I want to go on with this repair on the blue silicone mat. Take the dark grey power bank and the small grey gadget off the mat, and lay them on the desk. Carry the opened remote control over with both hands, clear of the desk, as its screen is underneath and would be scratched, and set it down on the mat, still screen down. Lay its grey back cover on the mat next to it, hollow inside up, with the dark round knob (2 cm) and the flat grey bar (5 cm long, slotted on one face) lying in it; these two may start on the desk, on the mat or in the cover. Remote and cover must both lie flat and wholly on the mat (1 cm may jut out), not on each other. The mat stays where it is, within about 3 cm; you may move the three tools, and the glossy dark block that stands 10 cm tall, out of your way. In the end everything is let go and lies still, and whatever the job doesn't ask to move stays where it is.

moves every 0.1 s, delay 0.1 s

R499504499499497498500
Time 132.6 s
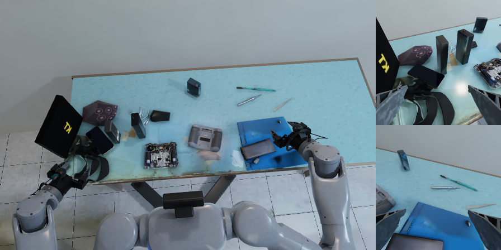C568 R593754349468557576591497540082e609721223 L392756311524558578595503469083e407715189

R498509498498494497500
R498515498496488493500
R497520497495483490500
R496524496493478488500
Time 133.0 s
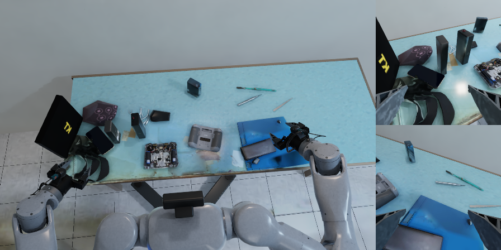C568 R592760348462563568583491555082e611719228 L392756311524558578595503469083e407715189

R495528495491475487500
R495530496491474486500
R494530496492473485500
R494529496492473485500
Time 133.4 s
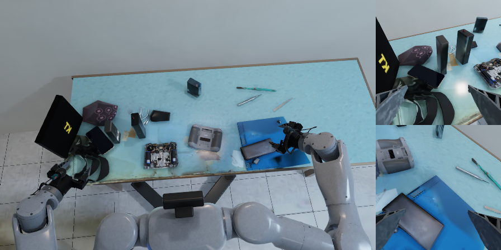C568 R591772345456579544553483583082e615714240 L392756311524558578595503469083e407715189

R494529496491474486500
R493529497491474486500
R493529497492473486500
R493528496492473486500
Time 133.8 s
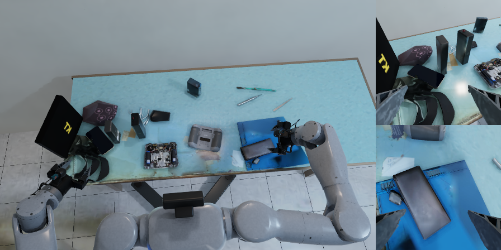C568 R590783342463591519515486598082e616713254 L392756311524558578595503469083e407715189

R493529495491473486500
R493526496492476488500
R493523497493479489500
R495518497495486492500
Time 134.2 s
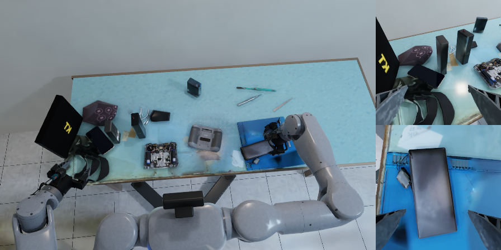C568 R589794340479598499479496598082e616714266 L392756311524558578595503469083e407715189

R495513498497491496500
R498507498498495498500
R499503499
hold
